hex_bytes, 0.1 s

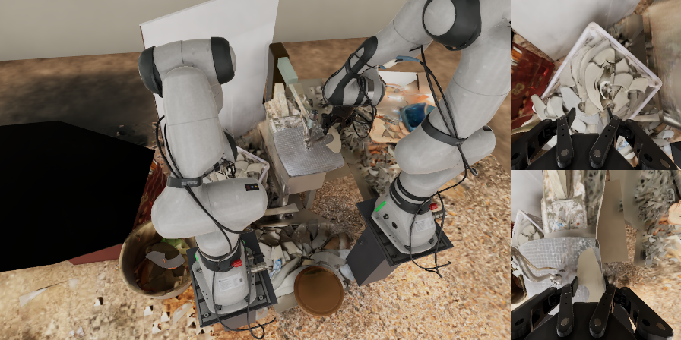R 317 944 878, -13 99 -2, 97 13 20, 56. L -146 1095 795, 2 99 16, 99 -4 13, 68. Camera 990, 1 81 59, 100 -1 0

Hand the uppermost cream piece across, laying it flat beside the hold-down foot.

8047F4845800800800D298018037FB8008008003C8
